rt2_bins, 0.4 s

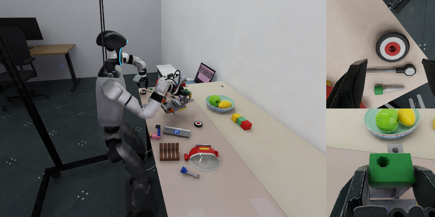R 397 -32 161, 85 26 -45, 23 -97 -11, 40. L 183 328 57, 0 0 -100, -75 66 0, 60. Camera 69 -845 587, 20 83 -53, 97 -23 0

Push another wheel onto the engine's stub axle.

0 128 128 128 128 128 128 255 128 128 116 127 128 128 65
